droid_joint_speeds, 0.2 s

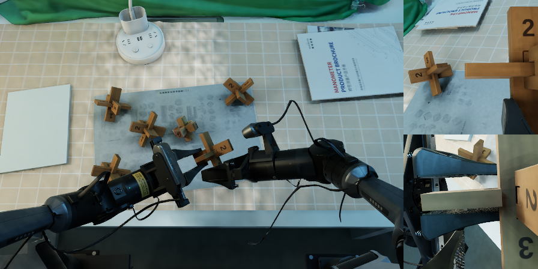R joints 21 86 -32 87 53 -70, 200 -34 135, 6 87 -49, 44 -46 -77, 99. L joints -51 78 -22 14 -32 12, 217 12 150, 51 -78 -35, -85 -42 -31, 24. Camera -21 -4 855, 38 1 -92, 2 -100 0

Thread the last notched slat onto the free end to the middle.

[-0.02, 0.01, 0.01, 0.01, 0.01, -0.03, 0.00, -0.02, -0.02, -0.01, -0.03, 0.04, -0.01, 1.00]
